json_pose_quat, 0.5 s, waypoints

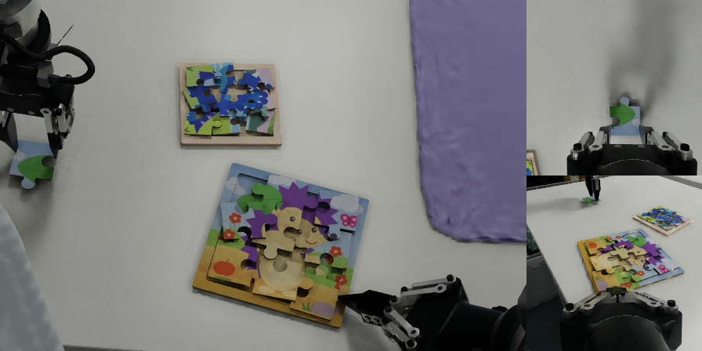R 376 -1 13, 49 65 -57, 80 -60 0, 0. L 545 300 20, 2 -2 -100, 19 98 -2, 39. Camera 6 195 851, 52 -13 -85, -7 -99 11
{"right": {"position": [0.376, -0.001, 0.013], "rotation": [0.206, -0.794, -0.394, -0.414], "gripper": 0.000}, "left": {"position": [0.545, 0.300, 0.020], "rotation": [0.012, 0.093, 0.996, -0.011], "gripper": 0.039}}

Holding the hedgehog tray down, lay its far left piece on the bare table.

{"right": {"position": [0.375, -0.002, 0.011], "rotation": [0.205, -0.796, -0.394, -0.410]}, "left": {"position": [0.544, 0.300, 0.016], "rotation": [0.010, 0.092, 0.996, -0.013], "gripper": 0.032}}
